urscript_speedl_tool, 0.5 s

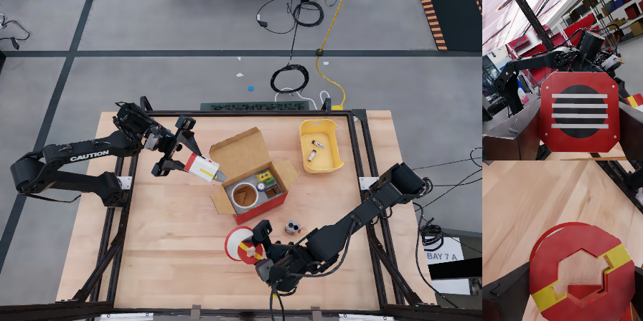R 16 852 100, -72 67 17, -34 -56 75, 67. L -137 692 306, 77 -9 -64, -50 53 -68, 48. Camera 1032, -1 91 41, 100 2 0

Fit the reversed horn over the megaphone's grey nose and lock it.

speedl(in_tool([-0.007, 0.090, -0.027, -0.50, 0.23, -0.41]), a=5) # right
rq_move(174) # right
speedl(in_tool([0.011, -0.013, -0.018, -0.07, 0.05, -0.10]), a=5) # left
rq_move(239) # left
